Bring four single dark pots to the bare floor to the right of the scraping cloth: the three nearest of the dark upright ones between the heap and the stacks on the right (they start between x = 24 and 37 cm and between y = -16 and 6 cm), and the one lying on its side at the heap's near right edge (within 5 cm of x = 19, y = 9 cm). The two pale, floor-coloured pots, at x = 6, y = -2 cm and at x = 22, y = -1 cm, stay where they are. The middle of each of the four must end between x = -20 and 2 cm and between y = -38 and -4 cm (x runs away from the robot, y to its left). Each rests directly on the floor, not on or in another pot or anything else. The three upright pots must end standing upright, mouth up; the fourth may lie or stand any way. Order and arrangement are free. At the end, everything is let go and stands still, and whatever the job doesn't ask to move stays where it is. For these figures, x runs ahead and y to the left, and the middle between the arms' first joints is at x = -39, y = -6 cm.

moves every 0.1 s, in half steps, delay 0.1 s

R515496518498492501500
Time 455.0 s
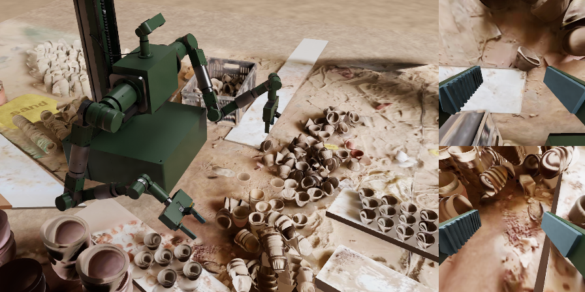C534 R480799540572565475468500405086e353785571 L564794723499600500464500407086e495764705

R533494546498484501500 L497502497
R557486571496474499500 L497502497
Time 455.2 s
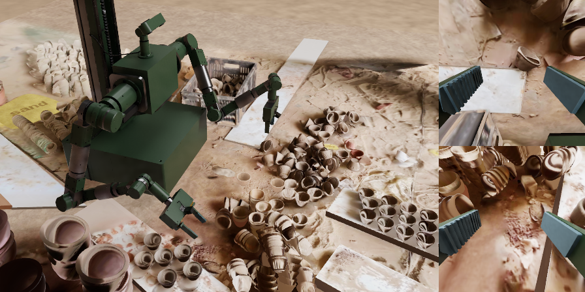C534 R482799542573564477471499404086e354786571 L564794723499600500464500407086e495764705

R572480591494468500500 L497500497
R579478599492464501495 L497500497
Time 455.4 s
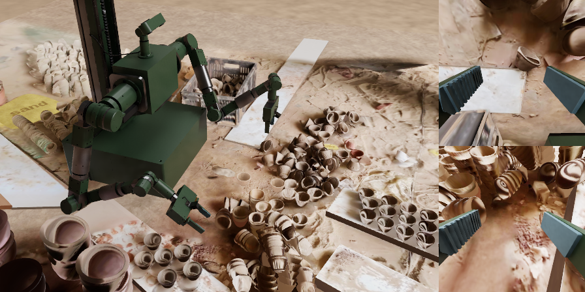C534 R488797550575564483481496402086e359787569 L564794723499600500464500407086e495764705

R583478604492462501495 L497502497
R586480607492460501500
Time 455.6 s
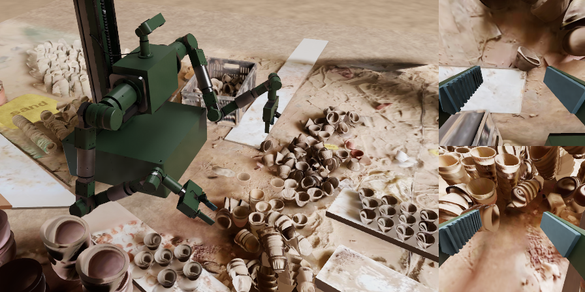C534 R496795559576564490495491401084e369789566 L564794723499600500464500407086e495764705

R586480607491460499500
R585484610491460499495
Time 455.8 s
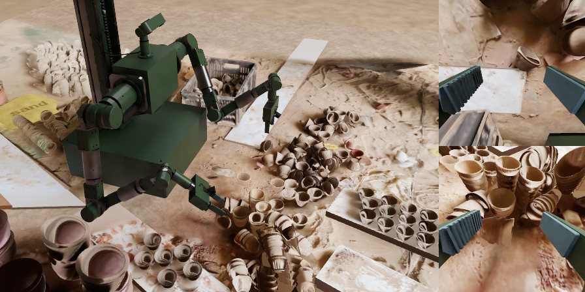C534 R505794570576565499509487401083e379791564 L564794723499600500464500407086e495764705

R586488612490460501495
R583492611490460501500
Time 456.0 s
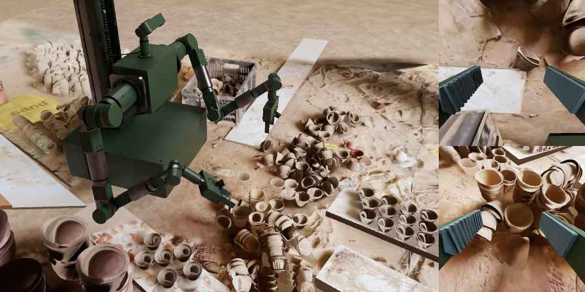C534 R514793580576565507524483404080e390791563 L564794723499600500464500407086e495764705

R585490610492460501500
R583496609492460501495
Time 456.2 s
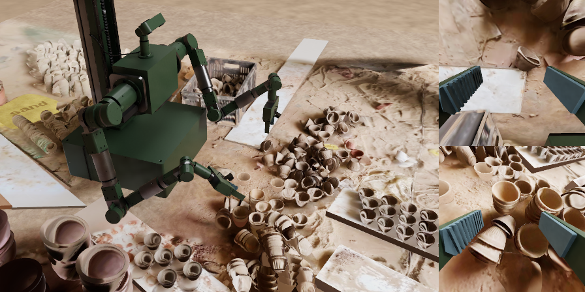C534 R523793591573566516537480410079e402790563 L564794723499600500464500407086e495764705

R584492613491460499495
R581496609490460501495
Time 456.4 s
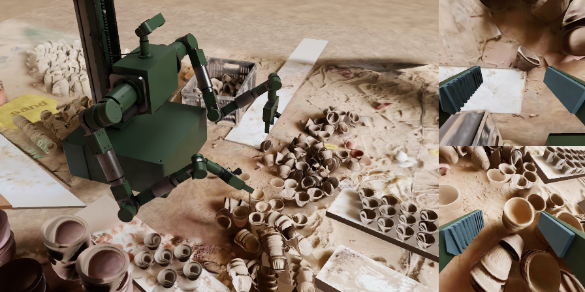C534 R532794601570567524550477417077e413788564 L564794723499600500464500407086e495764705

R581502609490460501500
R582502613492460501500
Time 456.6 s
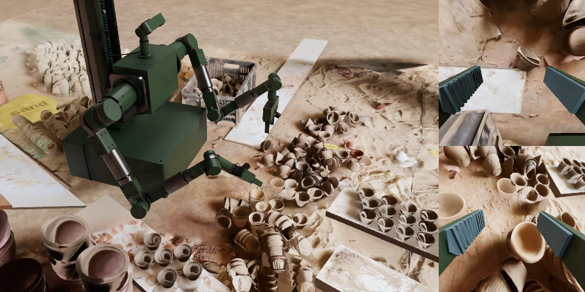C534 R541794612566569531562474426074e424785566 L564794723499600500464500407086e495764705

R579506610490460501500
R578510608490460501500
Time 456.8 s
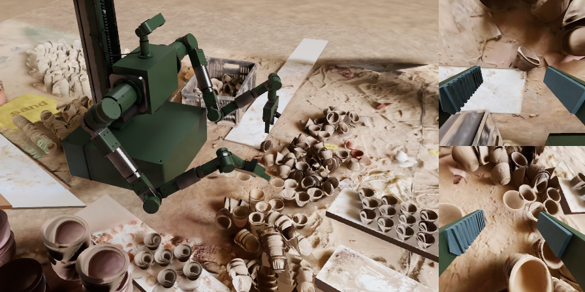C534 R550796623560571537572472437074e435780569 L564794723499600500464500407086e495764705

R579514612490458501500
R570518603492462501500
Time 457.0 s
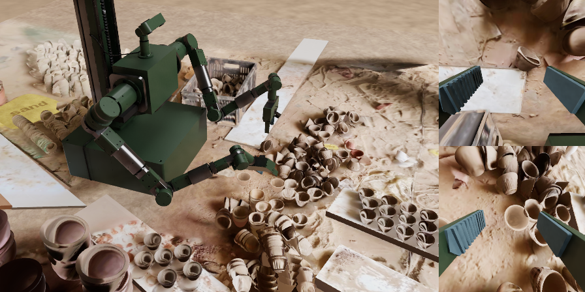C534 R558799633553573543581470450073e446774573 L564794723499600500464500407086e495764705

R564510598492466501500
R546508577494474502500
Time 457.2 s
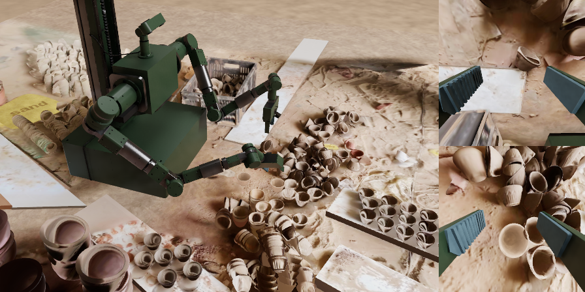C534 R566801642547574547587468462073e456767578 L564794723499600500464500407086e495764705

R530500555496482499500
R513498531498490501500
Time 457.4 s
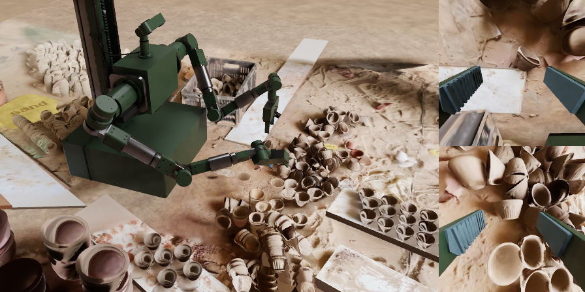C534 R571802649543575550590468471073e462760583 L564794723499600500464500407086e495764705

R498494520
R496496512
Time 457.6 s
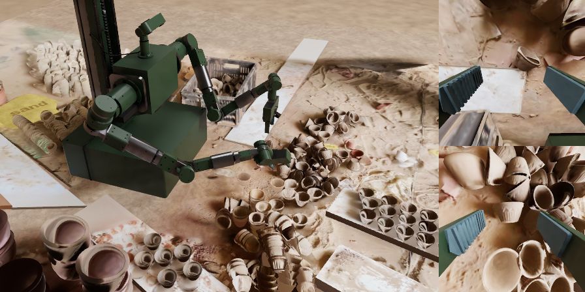C534 R572803650542576550591468473073e464758585 L564794723499600500464500407086e495764705

R498496511
R498496511
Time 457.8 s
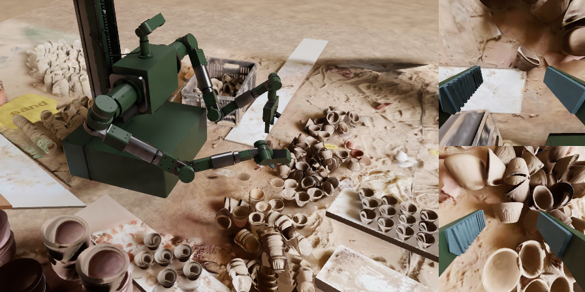C534 R572803650542576550591468473073e464758585 L564794723499600500464500407086e495764705

R495496510
R496498508
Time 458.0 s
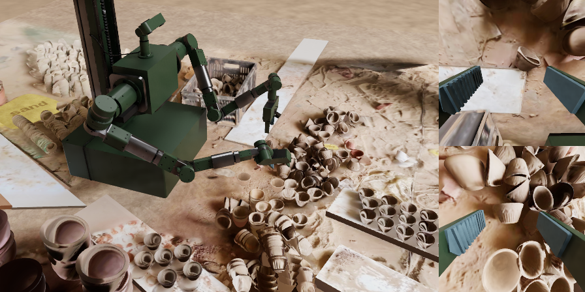C534 R572802651542576550591468473073e464758585 L564794723499600500464500407086e495764705

R499498504
hold
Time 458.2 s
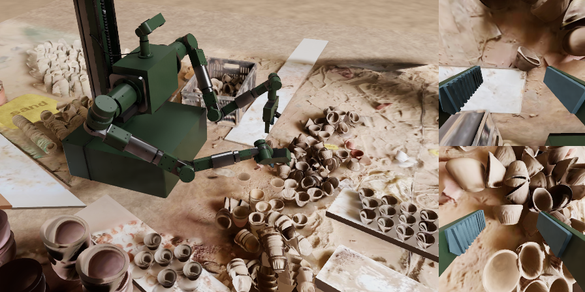C534 R572802651542576550591468473073e464758585 L564794723499600500464500407086e495764705

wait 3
R504516511499504498504
R510530522499506498500
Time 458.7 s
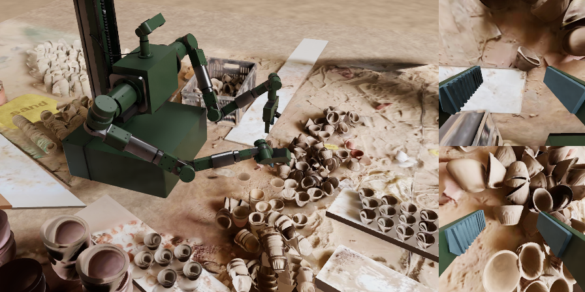C534 R573802652542575550591467473074e464758586 L564794723499600500464500407086e495764705

R514536527
R517538530500504500500
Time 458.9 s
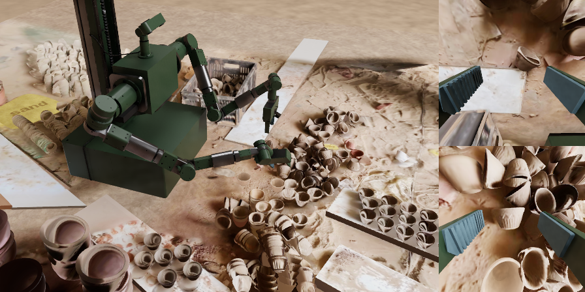C534 R573806654543576549590467471077e464758588 L564794723499600500464500407086e495764705

R516536526
R518530528
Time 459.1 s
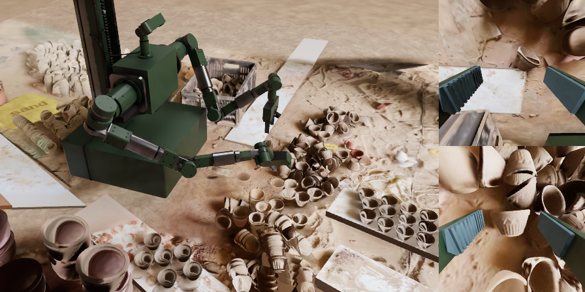C534 R575810657544576549590468470077e465756592 L564794723499600500464500407086e495764705

R518530521
R515524520
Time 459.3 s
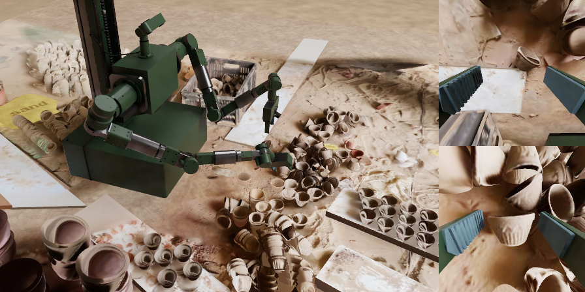C534 R577814660544576548590467470077e467754595 L564794723499600500464500407086e495764705

R511512513500500500460
R505500507500500500460
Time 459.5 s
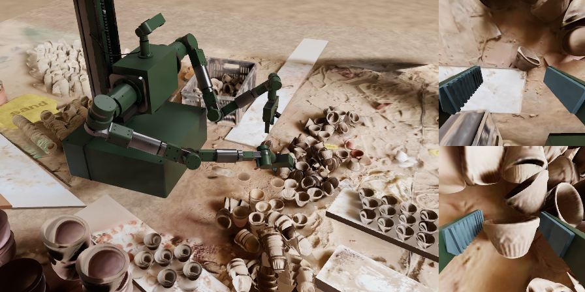C534 R578817661544576548590468470069e468751598 L564794723499600500464500407086e495764705

R500500500500500500460
R500500500500500500460
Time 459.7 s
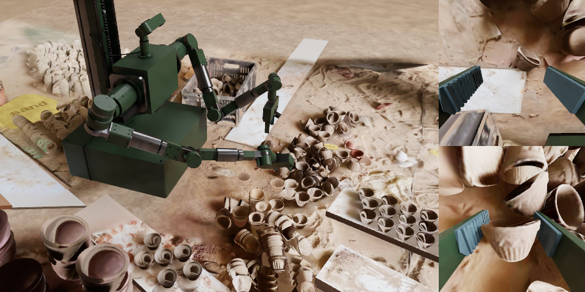C534 R579817662544576548590467470061e469750599 L564794723499600500464500407086e495764705

R500500500500500500460
R500500500500500500460
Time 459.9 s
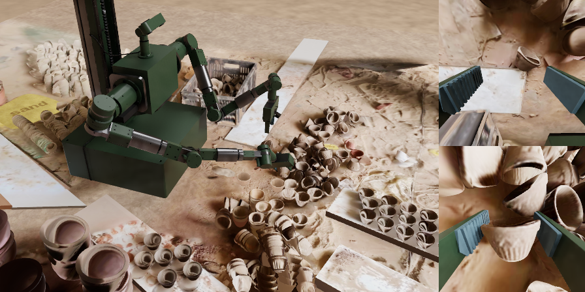C534 R579817662544576548590467470061e469750599 L564794723499600500464500407086e495764705

hold
hold
R497486491
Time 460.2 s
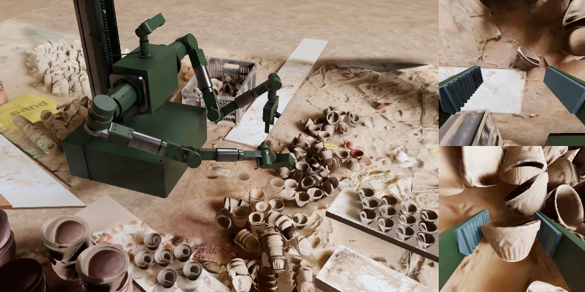C534 R579817662544576548590467470061e469750599 L564794723499600500464500407086e495764705

R496472482
R495450474
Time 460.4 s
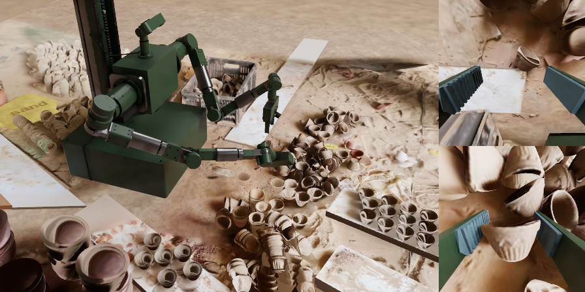C534 R578813662544575549590467470061e468751598 L564794723499600500464500407086e495764705

R495428472
R497436478
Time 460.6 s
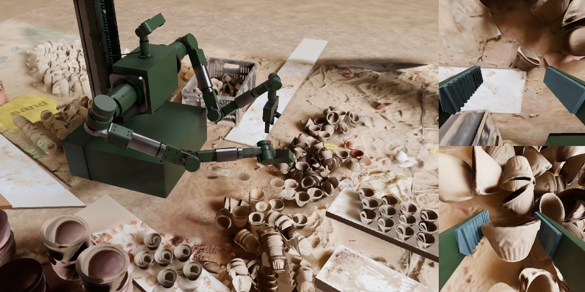C534 R577807660543575549590468470061e468752594 L564794723499600500464500407086e495764705

R500452487
R500476494
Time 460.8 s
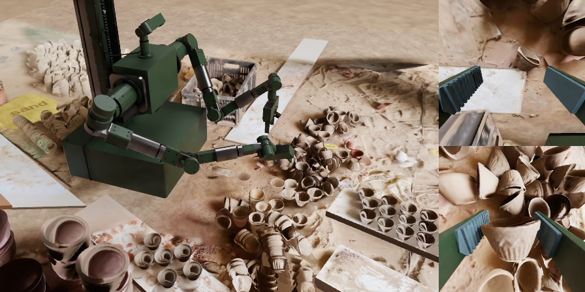C534 R577801658544575549590467470061e468753592 L564794723499600500464500407086e495764705

R499494498
hold
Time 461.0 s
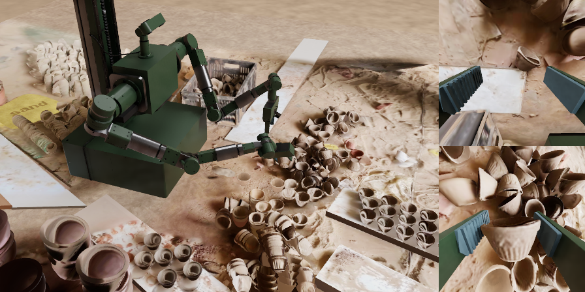C534 R577799658544575549590467470061e468753591 L564794723499600500464500407086e495764705

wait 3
R478498493500496500490
R456496490500492500490
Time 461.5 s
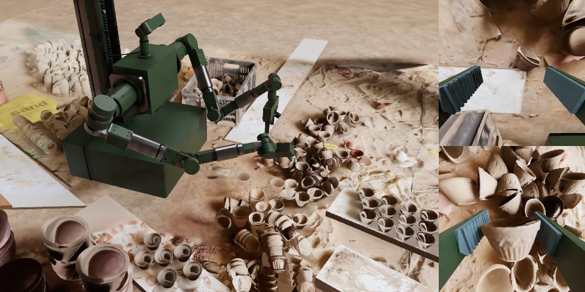C534 R577798657544575549590467471061e468753591 L564794723499600500464500407086e495764705

R424500482501492502490
R397502477501492502490
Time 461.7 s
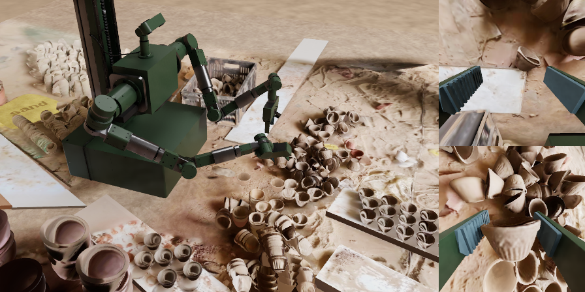C534 R571797656542575551591467474061e464758587 L564794723499600500464500407086e495764705

R381506470500492500490
R377506471500494500490
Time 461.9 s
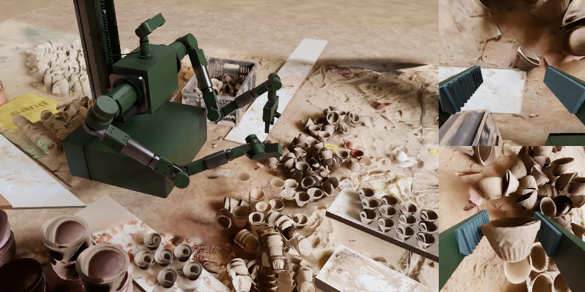C534 R559796654540575553591467476061e457766583 L564794723499600500464500407086e495764705

R376504472500492500490
R375504470500490500490
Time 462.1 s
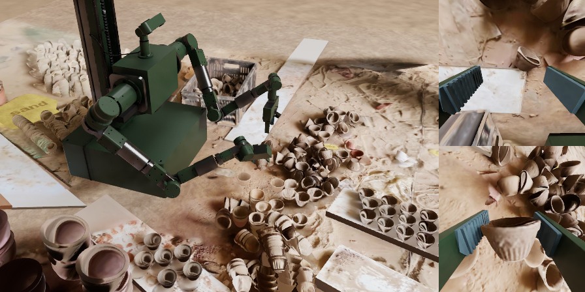C534 R546797651539575553592467479061e448773578 L564794723499600500464500407086e495764705

R377508471501492502490
R376508473501492502490
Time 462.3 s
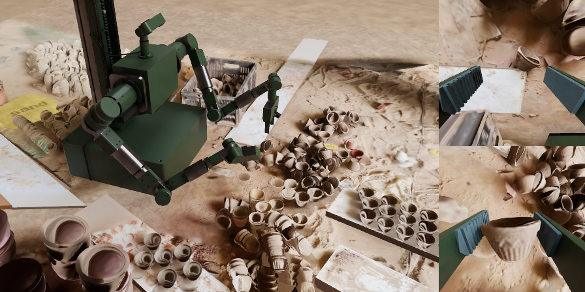C534 R532797648537575555593467482061e439779573 L564794723499600500464500407086e495764705

R381518474500490500490
R384532473500490500490
